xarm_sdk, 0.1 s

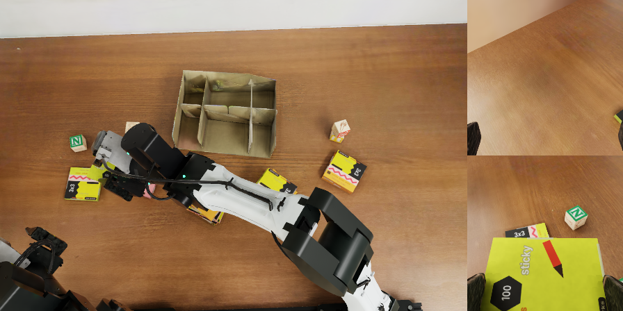R 314 267 150, 29 78 -55, 94 -35 -1, 77. L 135 429 175, 52 70 -50, 80 -60 0, 100. Camera 32 33 899, 37 -2 -93, -3 -100 1
right.set_servo_cartesian([313.7, 267.0, 149.6, -179.3, -56.5, 68.9])
right.set_gripper_position(656)
left.set_servo_cartesian([134.9, 428.9, 174.9, 179.8, -60.2, 53.6])
left.set_gripper_position(850)

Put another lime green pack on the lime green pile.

right.set_servo_cartesian([323.4, 343.1, 153.4, -181.8, -58.4, 78.0])
right.set_gripper_position(564)
left.set_servo_cartesian([134.9, 428.8, 174.9, 179.8, -60.1, 53.5])
